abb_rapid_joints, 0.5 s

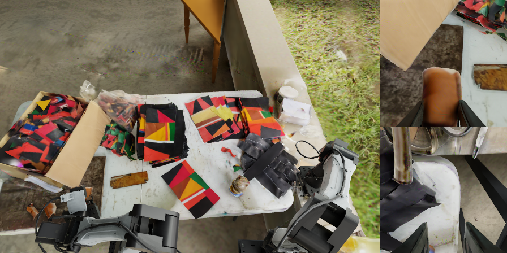R joints -34 83 64 -76 -4 51, 189 -343 121, -2 10 -99, -100 -9 1, 32. L joints 88 57 26 -33 53 59, 142 418 110, 81 23 -54, 27 -96 0, 29. Camera -122 45 970, 56 1 -83, 2 -100 0
T_ROB_R: MoveAbsJ [-33.8,82.5,64.2,-75.8,-4.0,51.2], vmax, fine, tool0;
T_ROB_R: g_MoveTo 32.2;
T_ROB_L: MoveAbsJ [87.6,57.4,25.9,-32.9,53.3,59.2], vmax, fine, tool0;
T_ROB_L: g_MoveTo 29.1;

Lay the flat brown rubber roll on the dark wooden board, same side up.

T_ROB_R: MoveAbsJ [-50.1,89.6,65.7,-69.8,-2.7,40.9], vmax, fine, tool0;
T_ROB_R: g_MoveTo 31.1;
T_ROB_L: MoveAbsJ [95.2,76.0,25.4,-8.3,57.9,54.1], vmax, fine, tool0;
T_ROB_L: g_MoveTo 24.1;
